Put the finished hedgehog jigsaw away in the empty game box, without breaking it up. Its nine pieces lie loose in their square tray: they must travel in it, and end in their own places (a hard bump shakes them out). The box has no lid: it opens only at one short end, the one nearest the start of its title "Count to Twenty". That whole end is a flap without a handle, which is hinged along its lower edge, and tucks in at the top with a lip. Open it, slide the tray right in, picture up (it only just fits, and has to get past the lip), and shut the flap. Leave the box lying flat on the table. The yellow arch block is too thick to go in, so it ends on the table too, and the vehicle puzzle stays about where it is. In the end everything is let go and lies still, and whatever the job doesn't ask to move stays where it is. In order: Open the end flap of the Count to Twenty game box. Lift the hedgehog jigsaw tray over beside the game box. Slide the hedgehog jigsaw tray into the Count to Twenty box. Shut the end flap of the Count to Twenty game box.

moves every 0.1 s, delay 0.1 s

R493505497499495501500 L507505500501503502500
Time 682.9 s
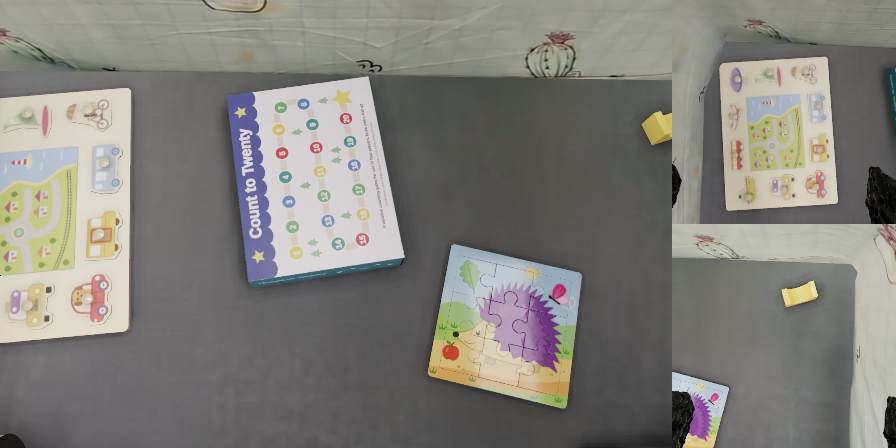C573 R593580299498590543600503499094 L416576299500587549600500500094

R486510495497490502500 L513509500501506505500
R479516491495482504491 L528520501501512508493
R471518488495475506491 L539522502502517511493
R464525487492468508486 L550528503503523514490
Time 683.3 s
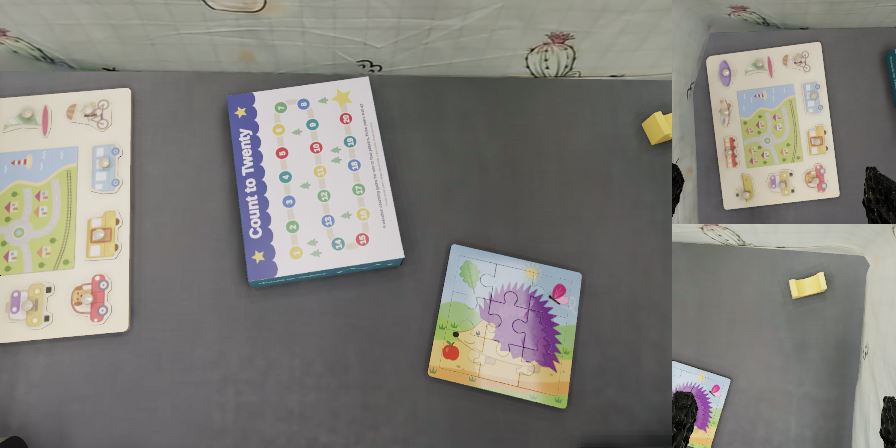C573 R590585298492592538600505508086 L425584299502590544599504487088

R459530486490462509491 L554532505504526516494
R456530484490458510487 L557540508502529518491
R455531482489457511491 L557545511501529519493
R455530480489456511487 L557544513502530519490
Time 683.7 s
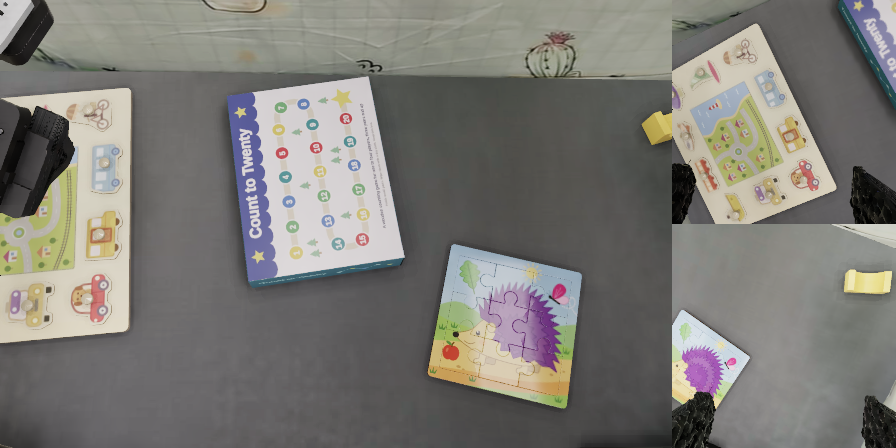C573 R580595296475594524590514541069 L446599297502592540587518454076

R455528479489456511491 L558547514502530519493
R455527478489456512487 L559545512502531519490
R456527476488457512491 L561543511502532518494
R459525475488459512488 L564539514503532516491
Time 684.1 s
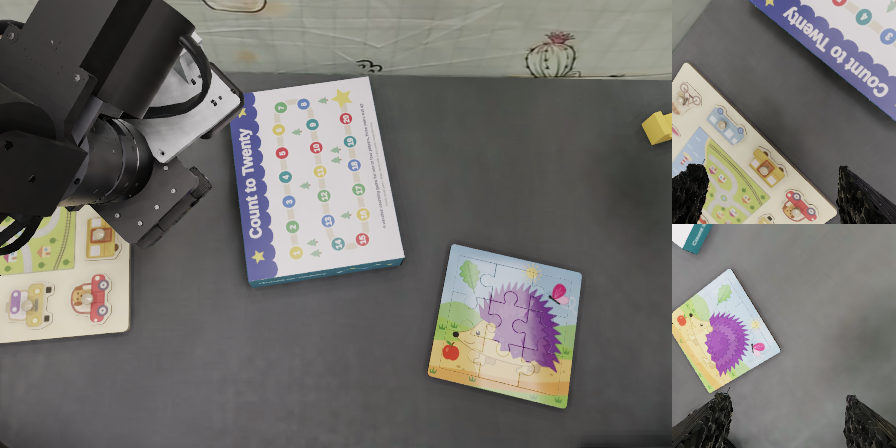C573 R569605294463593502565525572053 L466615298498593536561529427063

R460523475488461512492 L567536515504532515493
R465520476489466511491 L564534514504530514491
R468517476489470510494 L564529514505529512495
R474512478490476509494 L551524508504523509495
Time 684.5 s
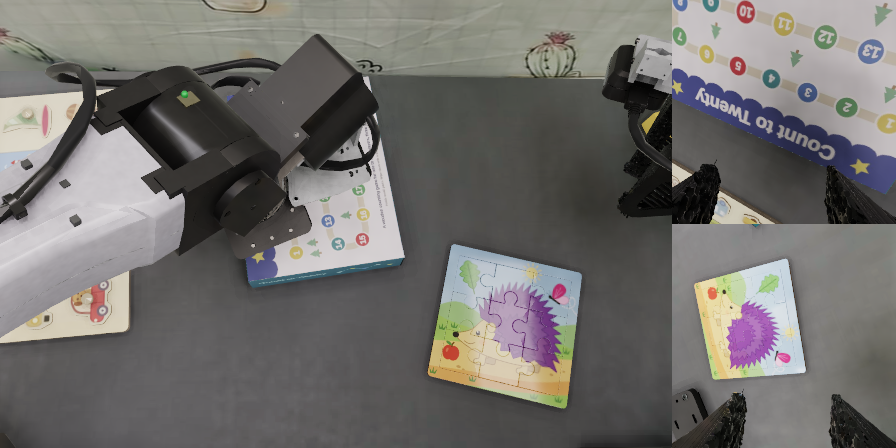C573 R559613291460590481535534588040 L486631299494594534529534411053

R478509480491480508500 L538523500503518508500
R485503484494486506500 L519515493502510504500
R490499488496491504500 L508509489502504502500
R493496489496494503500 L502503492
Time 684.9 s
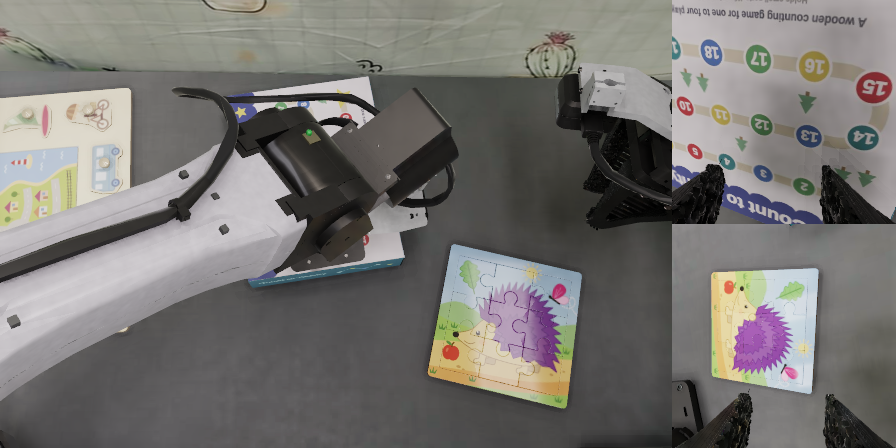C573 R555616290461588474520535591038 L495638297494593535515536408050

R494496489495496503500 L498503494
R495496489495497503500 L499499498
R495496489495497503500 L499498499
R495496489495497503500 L498498499
